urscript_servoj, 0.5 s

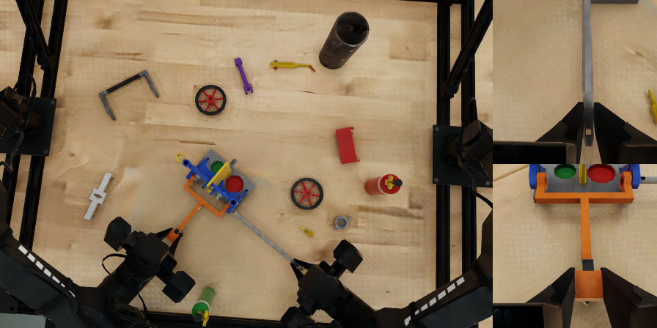R joints -49 132 96 -67 -43 -110, 215 -122 49, -57 41 -71, 58 82 0, 18. L joints 56 125 85 -49 45 90, 255 129 44, -41 -58 -71, -81 58 -1, 7. Camera 148 21 756, -12 -1 -99, -7 100 0
servoj([-0.8577, 2.2971, 1.6668, -1.1778, -0.7546, -1.9129]) # right
rq_move(198) # right
servoj([0.9732, 2.1885, 1.4788, -0.8513, 0.7929, 1.5760]) # left
rq_move(234) # left

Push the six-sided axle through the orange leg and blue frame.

rq_move(255) # right
servoj([0.9483, 2.1838, 1.4721, -0.8284, 0.7915, 1.5408]) # left
rq_move(255) # left
